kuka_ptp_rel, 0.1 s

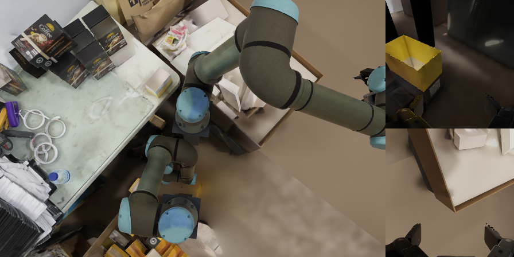R joints -97 -68 84 -96 -71 -40, -613 -359 186, 13 -35 -93, 51 -78 36, 88. L joints -2 49 60 112 -81 -187, 161 -213 -622, 12 -75 -65, -99 -17 1, 85. Camera -33 43 1172, 2 -17 -99, -99 -13 0

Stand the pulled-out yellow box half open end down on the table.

L: PTP_REL {A1 1.14, A2 0.23, A3 -0.72, A4 0.57, A5 -2.16, A6 3.18}
L: GRIP(84.9)
